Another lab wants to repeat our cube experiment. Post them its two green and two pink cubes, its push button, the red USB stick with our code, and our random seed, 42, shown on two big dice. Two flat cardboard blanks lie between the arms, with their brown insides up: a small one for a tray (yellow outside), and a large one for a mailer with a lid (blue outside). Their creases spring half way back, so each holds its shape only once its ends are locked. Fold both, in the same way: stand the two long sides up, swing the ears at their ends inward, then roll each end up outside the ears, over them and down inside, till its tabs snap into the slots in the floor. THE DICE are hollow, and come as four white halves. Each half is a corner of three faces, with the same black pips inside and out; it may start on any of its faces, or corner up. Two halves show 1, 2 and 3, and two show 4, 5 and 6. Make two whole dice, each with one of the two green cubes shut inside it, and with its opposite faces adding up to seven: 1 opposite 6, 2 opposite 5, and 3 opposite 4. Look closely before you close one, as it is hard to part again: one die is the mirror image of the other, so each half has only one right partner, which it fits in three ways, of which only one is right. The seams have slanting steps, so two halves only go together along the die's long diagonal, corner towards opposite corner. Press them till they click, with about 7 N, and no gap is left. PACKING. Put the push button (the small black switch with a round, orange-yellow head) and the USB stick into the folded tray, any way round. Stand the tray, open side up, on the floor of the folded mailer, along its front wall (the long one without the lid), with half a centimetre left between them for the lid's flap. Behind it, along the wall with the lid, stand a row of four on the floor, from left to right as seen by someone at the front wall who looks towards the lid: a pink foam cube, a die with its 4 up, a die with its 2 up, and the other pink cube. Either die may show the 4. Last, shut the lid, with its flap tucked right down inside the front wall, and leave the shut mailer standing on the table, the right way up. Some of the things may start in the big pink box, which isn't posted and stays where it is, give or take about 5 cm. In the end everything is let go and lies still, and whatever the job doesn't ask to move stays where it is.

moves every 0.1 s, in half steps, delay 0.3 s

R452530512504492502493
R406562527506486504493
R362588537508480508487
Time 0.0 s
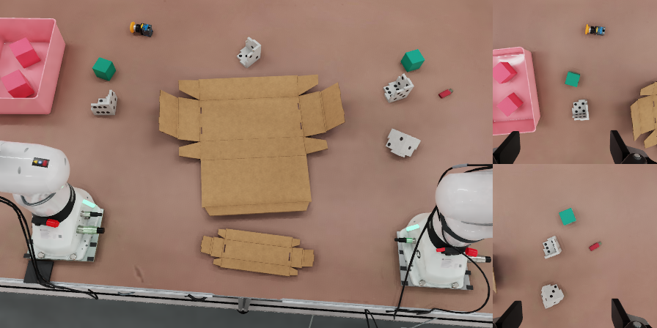C567 R658677438499600500600501498089e639624322 L388670460498600500599502489089e376624345

R340602539510478510493
R336604537510478510486
R340602537512480510493
R344600537512482510487
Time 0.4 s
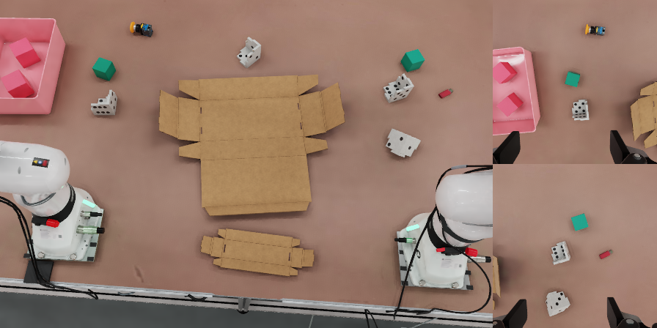C567 R646685443497600503600503506078e638624322 L388670460498600500599502489089e376624345

R344598539512482510493
R344598539510482510486
R344598541510482510493
R342598543510482510486
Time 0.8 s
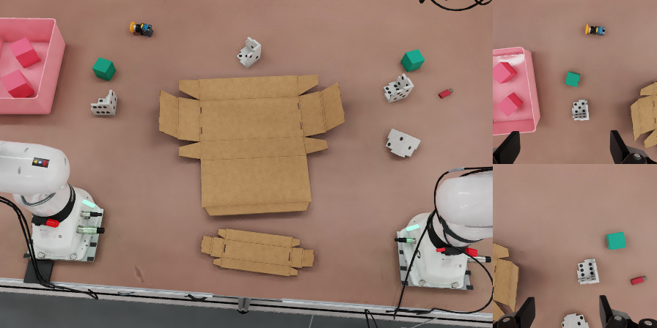C567 R622701449493599508598505520065e636624325 L388670460498600500599502489089e376624345

R342598545512482510493
R342598547512482510487
R342598547512482508493
R342598547510482508488
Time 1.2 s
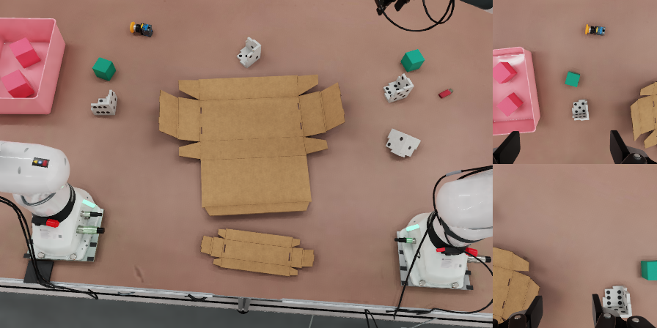C567 R599716455489599513594506532050e633626332 L388670460498600500599502489089e376624345

R342596551512482506493
R344594557512482504492
R343594563514482504500
R341594565514482504500
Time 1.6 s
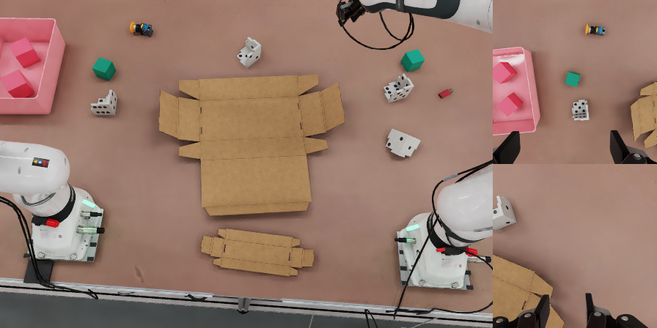C567 R575732460483597518590508544037e628630344 L388670460498600500599502489089e376624345

R339594567514482504500
R339596567514482504500
R339596567514482504500
R353588567514484504500
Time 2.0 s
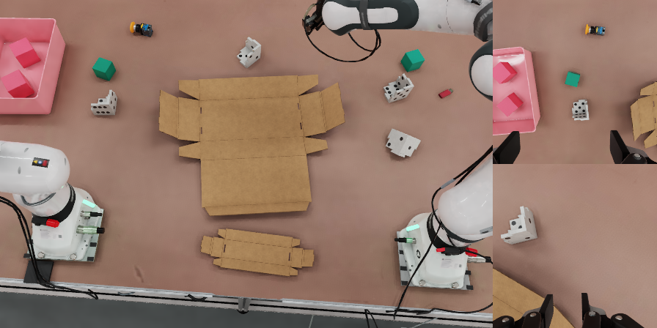C567 R553747466479595522584506554033e621639357 L388670460498600500599502489089e376624345

R367578565514486502500
R385566563514488502500
R396556559514490502500
R428534549512496502500
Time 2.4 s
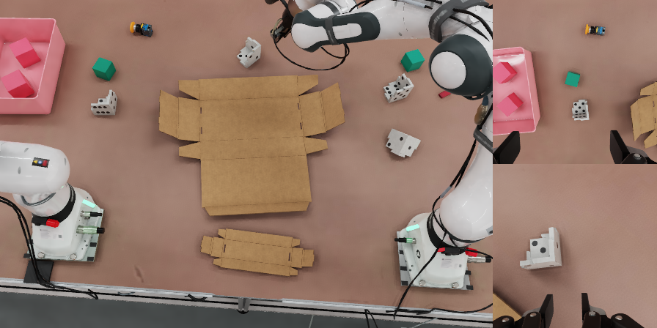C567 R530762471475594525577504564033e611652370 L388670460498600500599502489089e376624345

R458516538508500500500
R482500530506502500500
R494490524
R498486518
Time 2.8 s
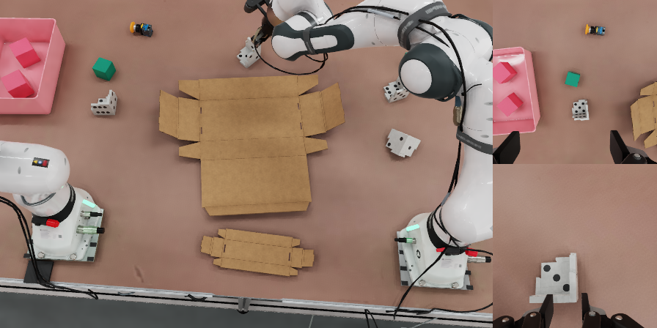C567 R516772476472592527573502568033e604664376 L388670460498600500599502489089e376624345

R498488514
R498494510
R498498504
hold
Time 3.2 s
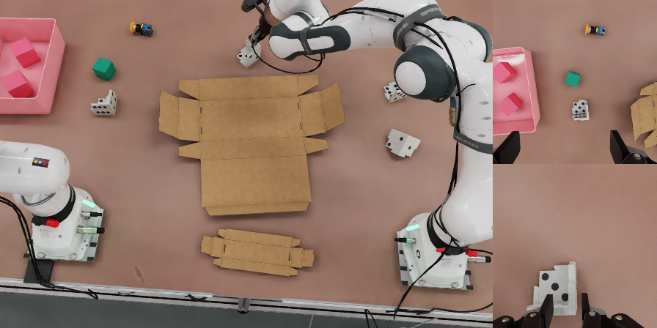C567 R515772478472592529573501568033e602667376 L388670460498600500599502489089e376624345

R498504500
hold
hold
hold
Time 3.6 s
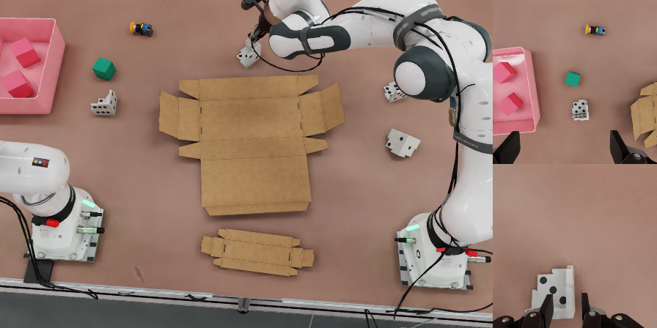C567 R515771479472591530574500568033e602667376 L388670460498600500599502489089e376624345

hold
hold
R494514508500498500500
R486530518500494500500
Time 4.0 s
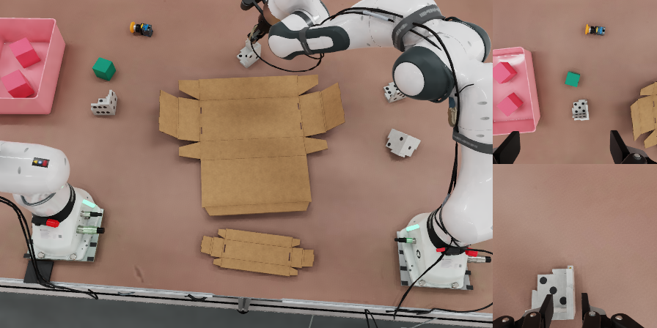C567 R514771479473591530574500568033e602668377 L388670460498600500599502489089e376624345

R484530518
R482538520
R482538518
R482534514
R486522512
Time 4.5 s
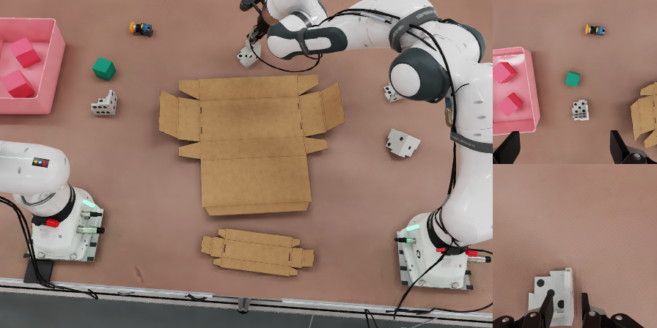C567 R514773480473592529574500568033e601670378 L388670460498600500599502489089e376624345

R488516510
R490514510
R492514508
R492516508
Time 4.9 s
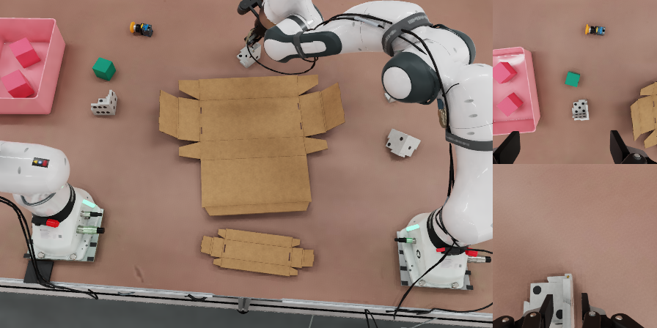C567 R512779482473592529574501567033e600676380 L388670460498600500599502489089e376624345

R492516508
R492516510
R494510508
R496506506
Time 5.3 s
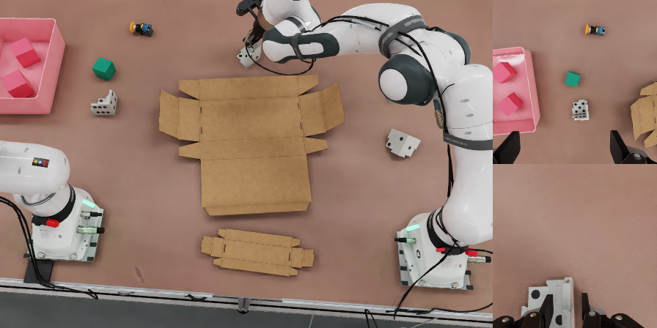C567 R511782483473592529574501567033e599679380 L388670460498600500599502489089e376624345

R498502504502494500500
R500498502502494500500
R500498502502494500500
R500498502502494500500
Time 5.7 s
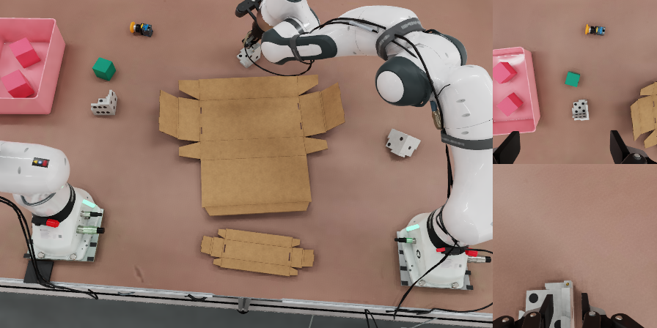C567 R510784484473592529574501567033e598681381 L388670460498600500599502489089e376624345

hold
R498498502500496500467
R498498500500498500467
R498500500500500502470
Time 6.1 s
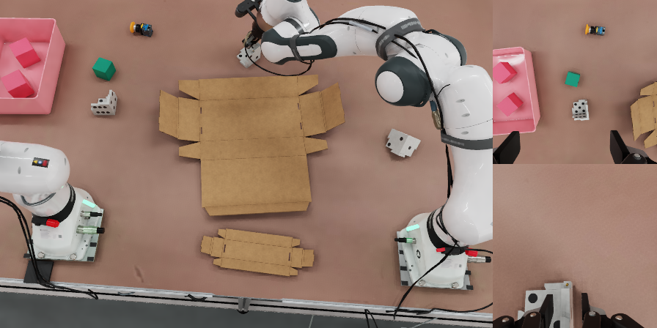C567 R510784484473592529573500568033e598681381 L388670460498600500599502489089e376624345

R500502498498500502486
R500502498498500502491
R500502498498500502491
R500502498498500502491
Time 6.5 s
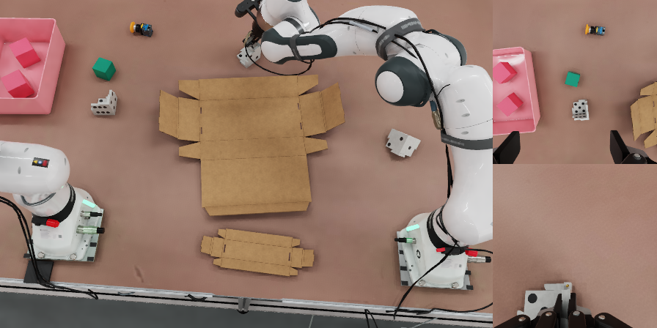C567 R510783484472591530572499569009e598681381 L388670460498600500599502489089e376624345

hold
hold
hold
hold
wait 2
